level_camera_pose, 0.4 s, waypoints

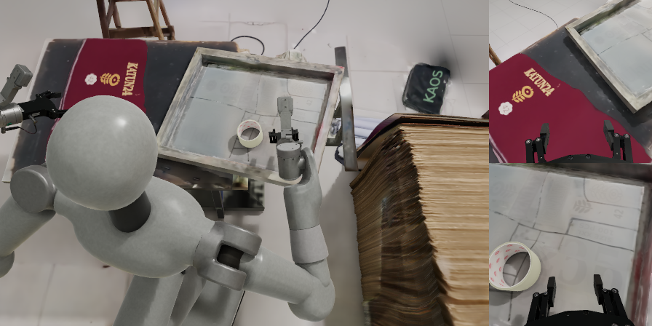R 123 1053 560, 3 70 71, 99 -10 5, 49. L -541 952 605, 56 58 60, 72 1 -69, 71. Camera 1227, 0 92 39, 100 0 0
R531763390503570571599490505049 L365738401556558560572501431071

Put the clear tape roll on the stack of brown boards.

R512770397506573568599485507042
